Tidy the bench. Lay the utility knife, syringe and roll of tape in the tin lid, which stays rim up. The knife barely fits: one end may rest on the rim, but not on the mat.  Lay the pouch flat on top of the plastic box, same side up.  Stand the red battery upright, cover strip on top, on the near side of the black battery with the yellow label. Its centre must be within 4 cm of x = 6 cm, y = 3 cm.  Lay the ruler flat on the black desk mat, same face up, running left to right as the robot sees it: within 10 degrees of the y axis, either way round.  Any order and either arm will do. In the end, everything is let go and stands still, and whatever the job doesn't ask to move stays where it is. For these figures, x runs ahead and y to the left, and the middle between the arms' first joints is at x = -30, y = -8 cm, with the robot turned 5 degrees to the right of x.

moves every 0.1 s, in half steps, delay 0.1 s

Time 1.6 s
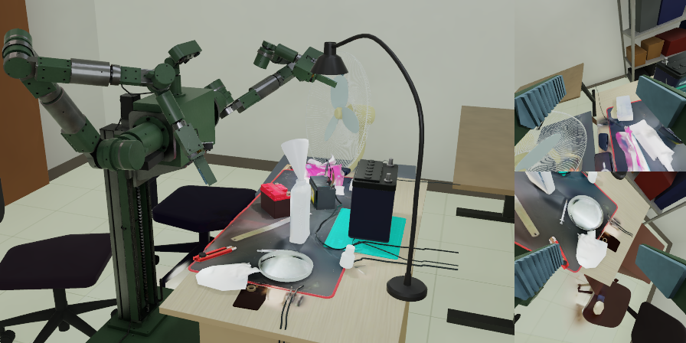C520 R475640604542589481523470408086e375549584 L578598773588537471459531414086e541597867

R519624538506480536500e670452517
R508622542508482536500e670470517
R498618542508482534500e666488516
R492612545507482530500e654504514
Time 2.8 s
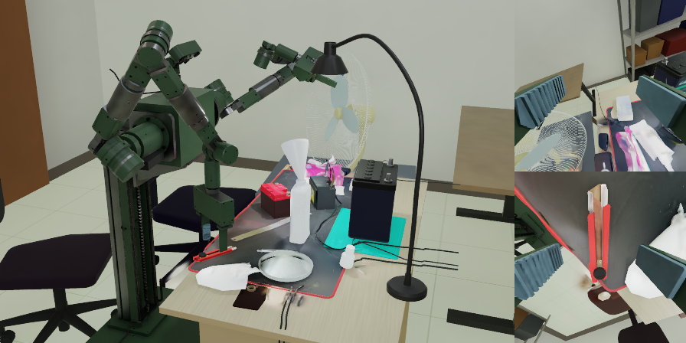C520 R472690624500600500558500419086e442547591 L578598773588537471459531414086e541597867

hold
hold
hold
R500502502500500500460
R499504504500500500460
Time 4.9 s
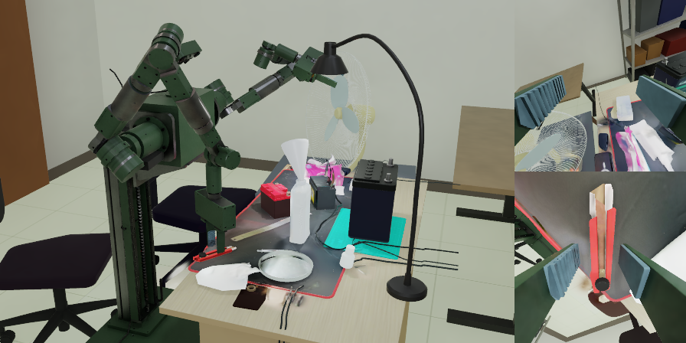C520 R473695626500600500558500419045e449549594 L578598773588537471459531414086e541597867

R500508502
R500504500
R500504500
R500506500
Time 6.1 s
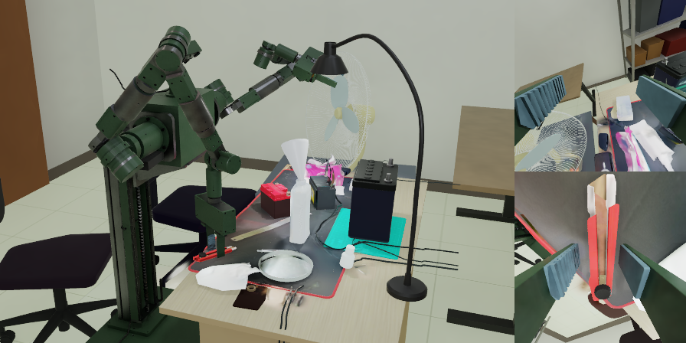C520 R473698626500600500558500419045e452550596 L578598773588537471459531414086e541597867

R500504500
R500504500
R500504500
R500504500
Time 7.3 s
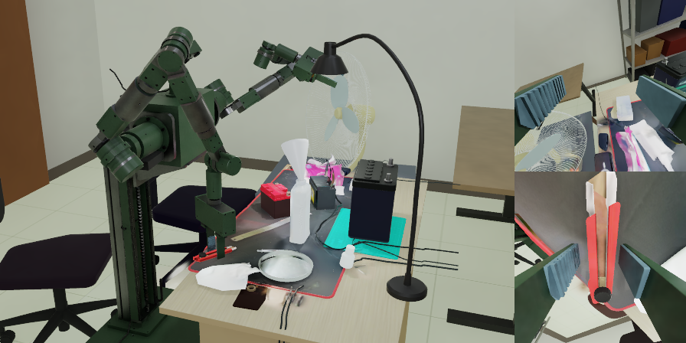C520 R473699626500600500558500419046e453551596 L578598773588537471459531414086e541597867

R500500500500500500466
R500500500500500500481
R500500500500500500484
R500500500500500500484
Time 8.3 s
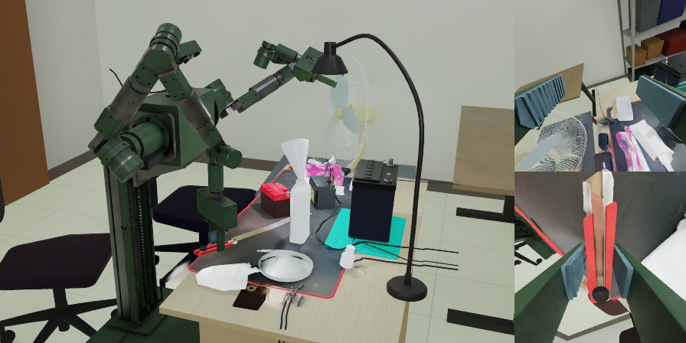C520 R476691624500600500555500416029e446549592 L578598773588537471459531414086e541597867

R535468488500514500490
R520482493500508500490
R506496499
hold
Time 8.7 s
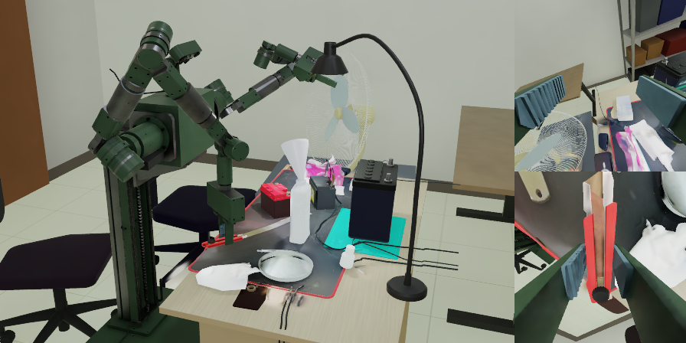C520 R481687623500600499550499413029e443548589 L578598773588537471459531414086e541597867

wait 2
R514500499500504500490e505508493
R552502495500512498490e522526478
R596506489500524498490e542552459
R624508480502538498490e556574447
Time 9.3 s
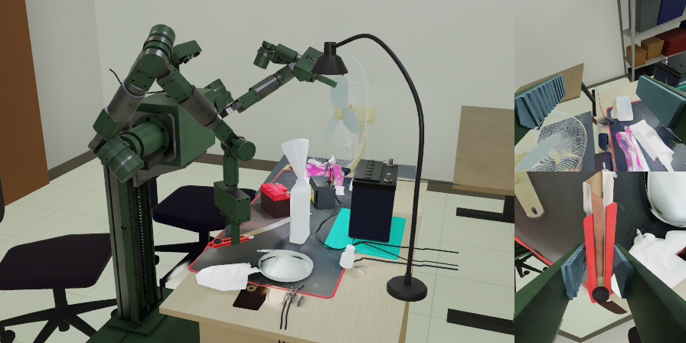C520 R489687622501600499544499410029e446552587 L578598773588537471459531414086e541597867

R634512468502548498490e558590441
R627518452502552500490e555596445
R604522444502552502490e544592451
R575520447501546504490e532578461
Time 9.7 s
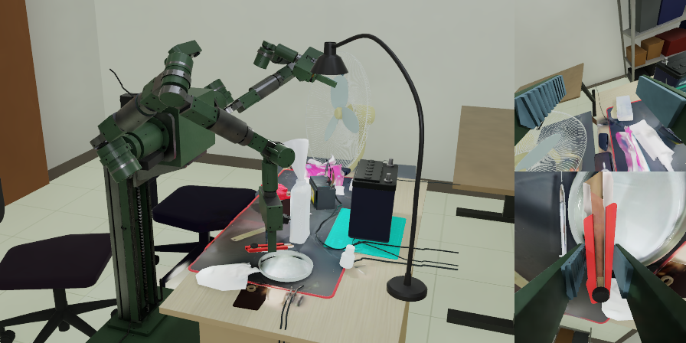C520 R518690612502600500504500400029e457570576 L578598773588537471459531414086e541597867

R541514463499528504490e518550477
R515508484500510502490e506520491
hold
hold
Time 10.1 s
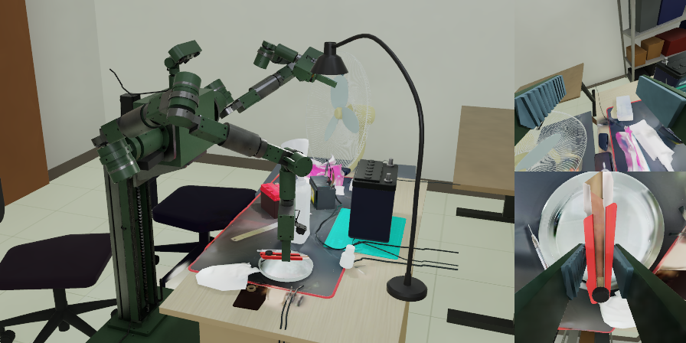C520 R524692607500600499492499400029e461579572 L578598773588537471459531414086e541597867

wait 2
R498510498
R498518498
R498522500
R500524500
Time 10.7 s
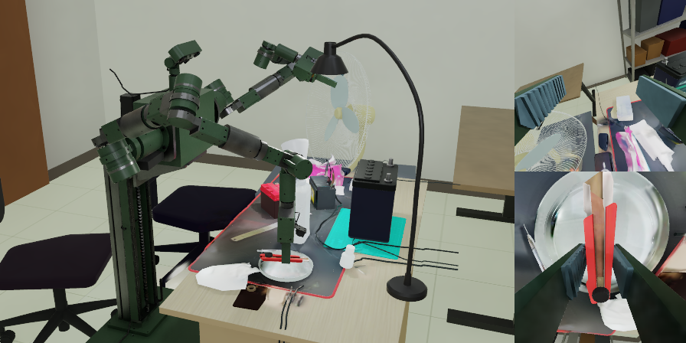C520 R524694607500600500492500400029e461580571 L578598773588537471459531414086e541597867

R500520500
R500516500
R500508500500500498514
R500502500500502498513
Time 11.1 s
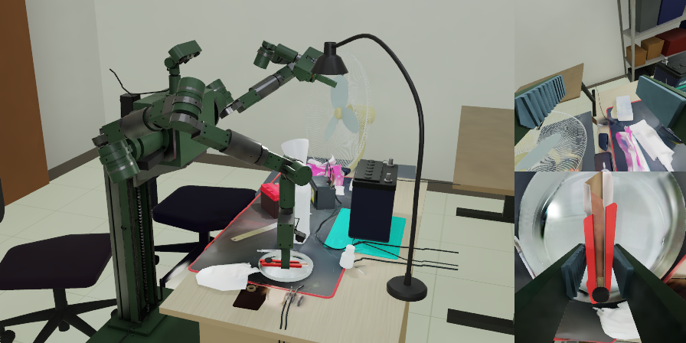C520 R523698607500600500492500400031e462581571 L578598773588537471459531414086e541597867

R500498500500500500508
hold
R498476498
R499454496
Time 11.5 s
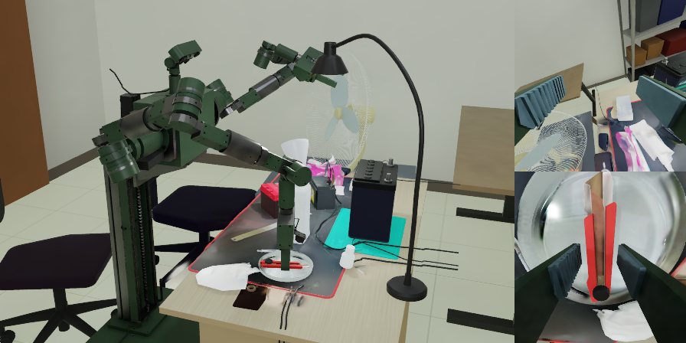C520 R523697607500600500492500400041e461581571 L578598773588537471459531414086e541597867

R496436469500490500500
R490430441500478500500
R490430423500474500506
R489432417500474500506
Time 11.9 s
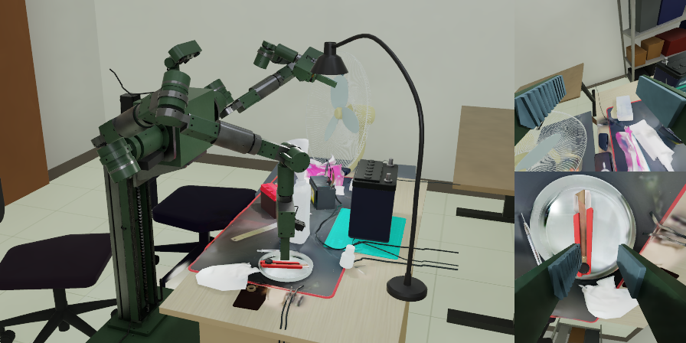C520 R522682596500600499507499400045e452577567 L578598773588537471459531414086e541597867

R489442427500478498500
R490452441500482498500
R496474469500490500500
R499494492
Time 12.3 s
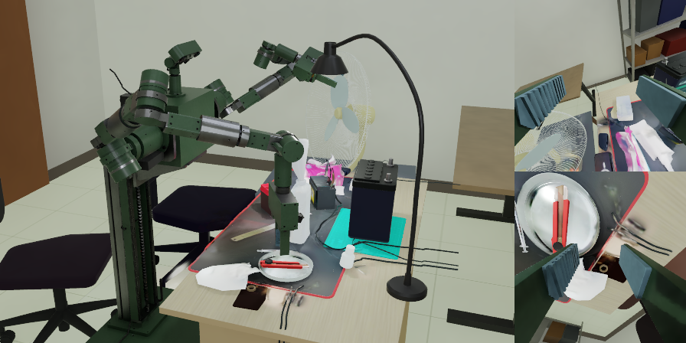C520 R520673585500600499519499402047e444576562 L578598773588537471459531414086e541597867

hold
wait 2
R491514494500506500500e495502495
R469546482498520500500e482504487
R438580472498534500500e467506480
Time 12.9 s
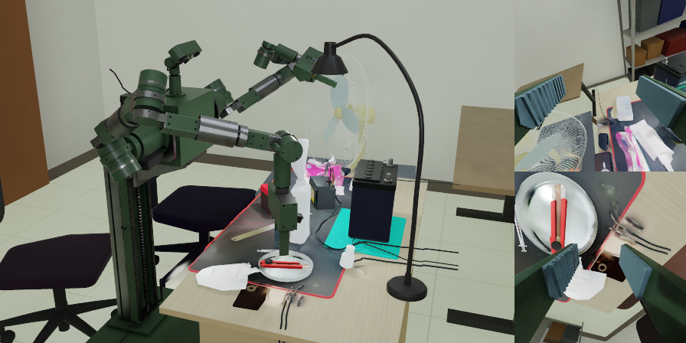C520 R517677583500600499513499401047e442576560 L578598773588537471459531414086e541597867

R420594473500540500500e460506476
R420584481502538500500e463506479
R443556491502524500500e474506485
R476522496500510500500e489502494
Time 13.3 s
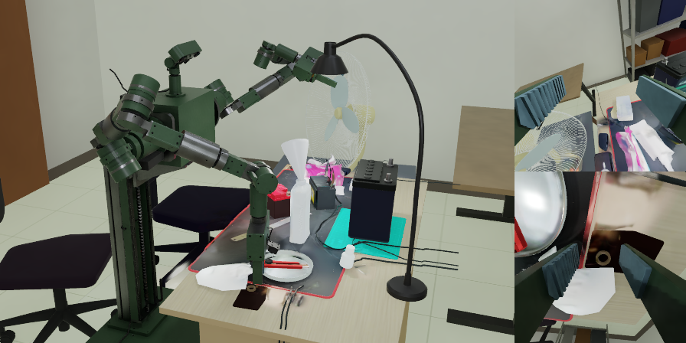C520 R503693579500600500489500401047e436577557 L578598773588537471459531414086e541597867

R496504499
hold
hold
hold
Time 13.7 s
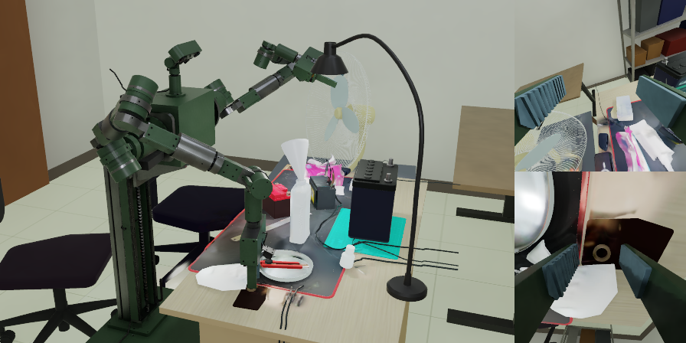C520 R501694579500600500486500401047e435578556 L578598773588537471459531414086e541597867

hold
R503506496502500500489
R503514492502498500489
R501518494
R501520496
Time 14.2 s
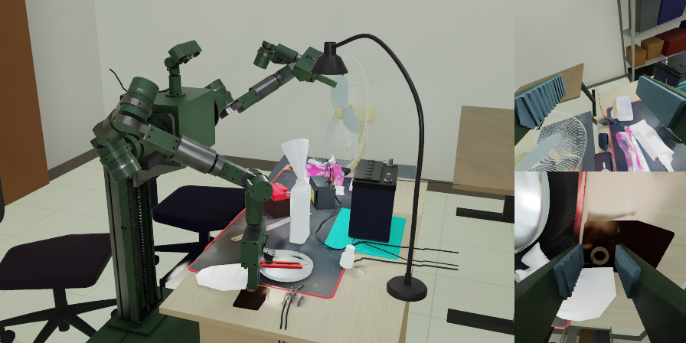C520 R502696578500600500487500401036e436579556 L578598773588537471459531414086e541597867

R500516498
R498514500
R500508500500500500471
R500502500500500500471
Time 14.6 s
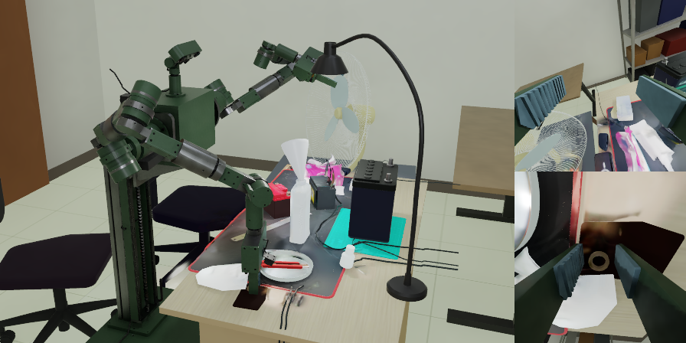C520 R502699578500600500487500401022e436580555 L578598773588537471459531414086e541597867

R500500500500500500486
R500500500500500500486
R500500500500500500486
R502478498
R507458495
R532442480500488500490
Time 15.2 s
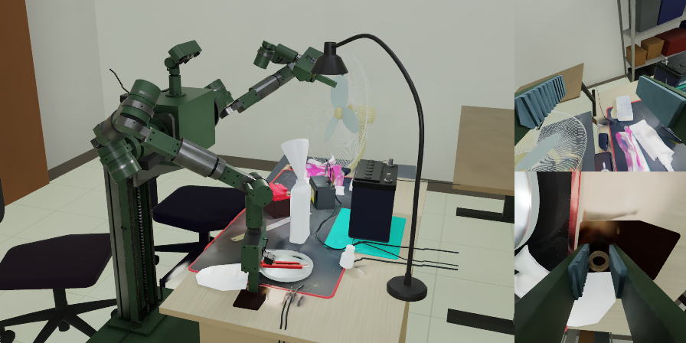C520 R502695577500600500487500401022e436579556 L578598773588537471459531414086e541597867

R551438465500476500490
R563436459500474500490
R567438457500474500490
R558448464500478500490
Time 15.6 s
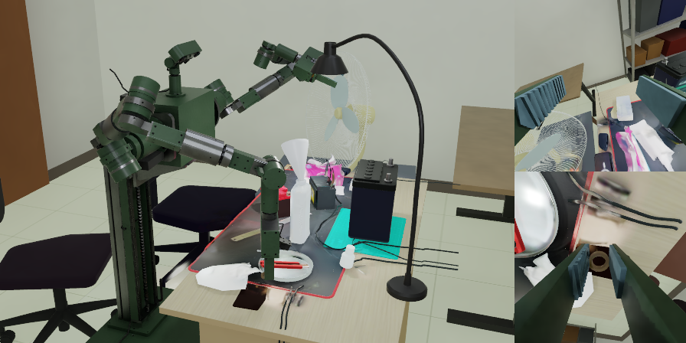C520 R515682568500600500507500400022e438578557 L578598773588537471459531414086e541597867

R546458470500482500490
R525478484500490500490
R507496497
hold
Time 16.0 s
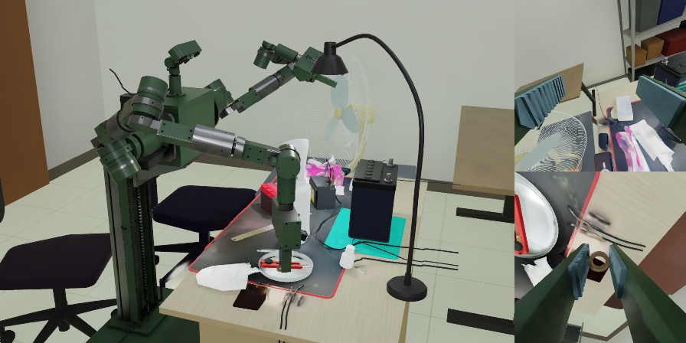C520 R521676565500600500515500401022e442579559 L578598773588537471459531414086e541597867

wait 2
R509508530500484500490e513502506
R523532608498442502490e549512521
R531554695497398504490e588526539
R522562742500378502490e606538552
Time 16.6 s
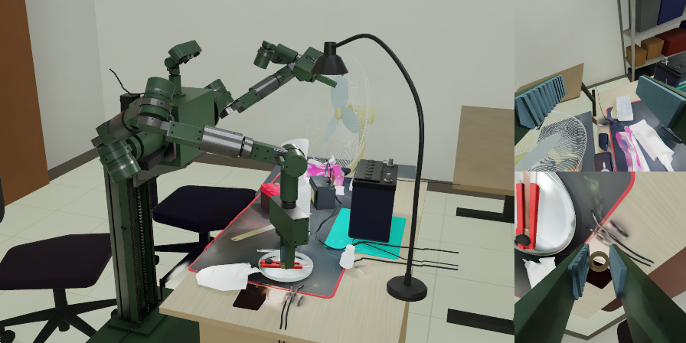C520 R524681580499600498544499410022e448581562 L578598773588537471459531414086e541597867

R505556729502386498490e596540552
R494536653504424499490e563530536
R495514562502470500490e526514515
R498502510
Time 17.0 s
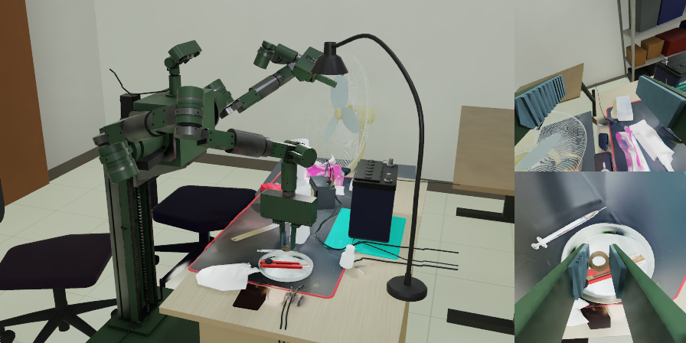C520 R525690619500600500591500458022e465587570 L578598773588537471459531414086e541597867

hold
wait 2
R498510502
R495518503
R495522505
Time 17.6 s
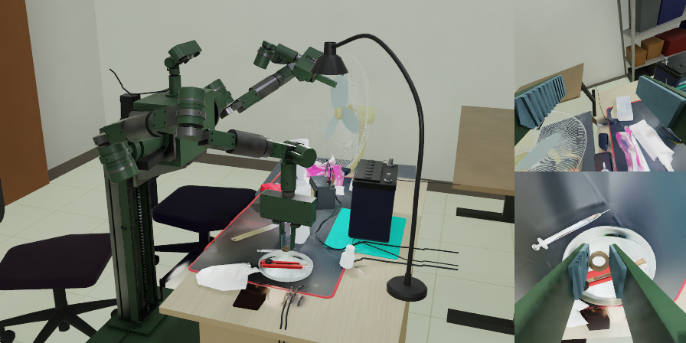C520 R525691619500600500591500458022e465588570 L578598773588537471459531414086e541597867

R495522503
R498520502
R500520500
R500518500
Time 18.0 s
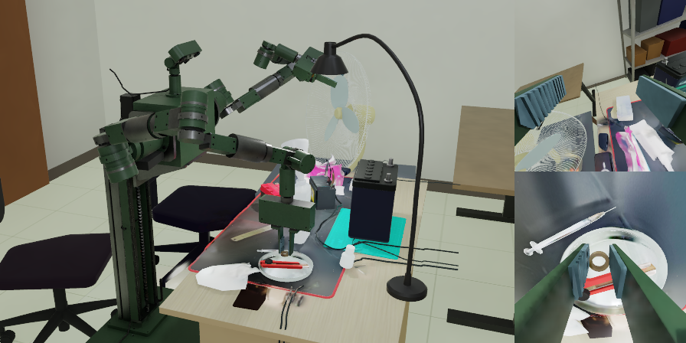C520 R524696620500600500591500458022e466590570 L578598773588537471459531414086e541597867

R500514500
R500506500500498500514
R500502500500498500511
R500500500500500500506
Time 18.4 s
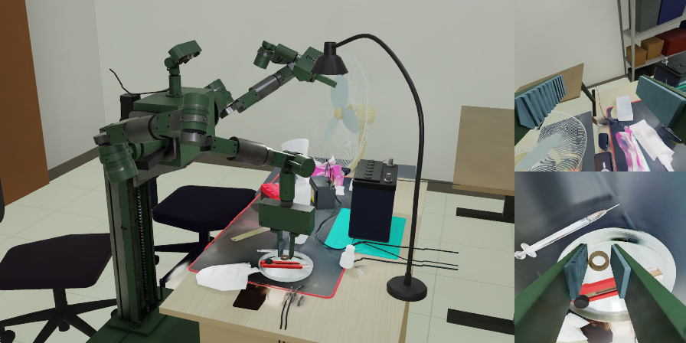C520 R524697620500600500591500458034e467590570 L578598773588537471459531414086e541597867

hold
R498476502
R495450503
R473434524500512500500
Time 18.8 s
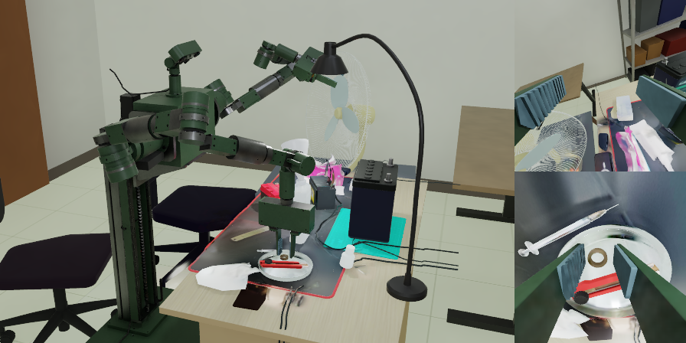C520 R524695620500600499591500458033e466589570 L578598773588537471459531414086e541597867

R452428540498524502500
R450436542498522502500
R455450536498518502500
R474474520500510500500
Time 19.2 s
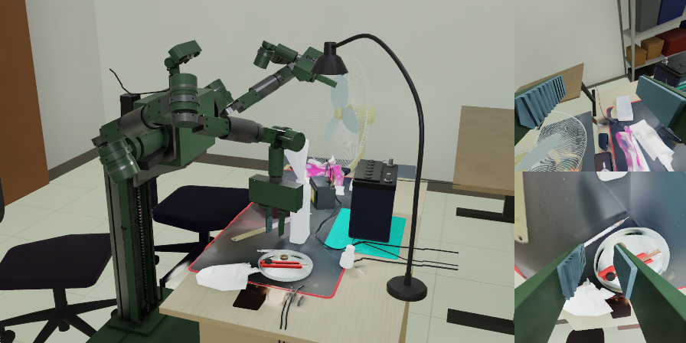C520 R514680628499600499583500443033e462579572 L578598773588537471459531414086e541597867

R493492505
hold
hold
hold
